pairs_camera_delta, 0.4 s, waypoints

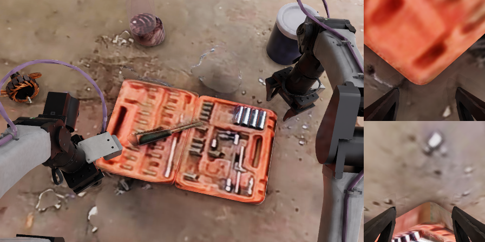R 242 -34 873, -24 56 80, 52 77 -38, 61. L -210 115 802, 15 38 91, 53 75 -40, 60. Camera 792, 0 -46 -89

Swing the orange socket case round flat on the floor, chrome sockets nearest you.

R: position x=-12 y=+24 z=+11 rotation rx=-2.1 ry=-0.2 rz=-0.4 grip=-1 | L: position x=+16 y=-6 z=+18 rotation rx=+1.7 ry=+0.9 rz=-0.5 grip=-1
